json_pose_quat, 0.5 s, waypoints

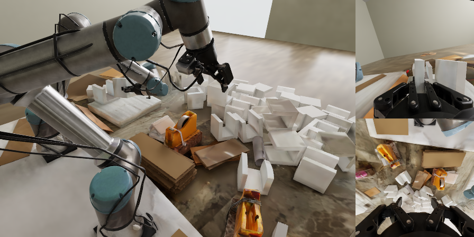R 373 -364 485, 48 -1 -88, -1 100 -2, 87. L 485 368 213, -20 96 -21, 97 16 -19, 21. Camera -148 -710 754, 61 59 -54, 70 -72 0
{"right": {"position": [0.373, -0.364, 0.485], "rotation": [0.248, -0.009, 0.969, -0.009], "gripper": 0.087}, "left": {"position": [0.485, 0.368, 0.213], "rotation": [0.523, -0.548, -0.552, -0.348], "gripper": 0.021}}

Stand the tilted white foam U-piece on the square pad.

{"left": {"position": [0.436, 0.439, 0.131], "rotation": [0.502, -0.496, -0.522, -0.478], "gripper": 0.000}}
